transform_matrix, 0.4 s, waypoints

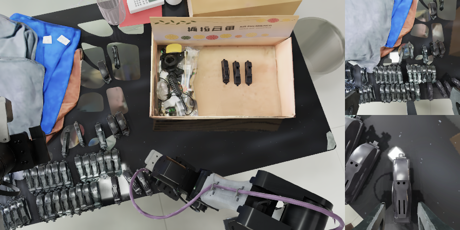R 197 5 34, 32 34 -88, 73 -69 0, 33. L 282 275 364, 48 -1 -88, 1 -100 1, 90. Camera 96 5 1005, 27 -6 -96, -21 -98 0
right matrix: 0.607 0.727 0.320 0.197 0.643 -0.686 0.340 0.005 0.467 -0.001 -0.884 0.034; gripper: 0.033
left matrix: 0.877 0.007 0.480 0.282 0.011 -1.000 -0.006 0.275 0.480 0.011 -0.877 0.364; gripper: 0.090

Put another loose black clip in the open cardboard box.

right matrix: 0.605 0.724 0.332 0.202 0.631 -0.690 0.354 0.010 0.485 -0.005 -0.874 0.018; gripper: 0.027
left matrix: 0.877 0.007 0.481 0.282 0.012 -1.000 -0.007 0.275 0.481 0.011 -0.877 0.364
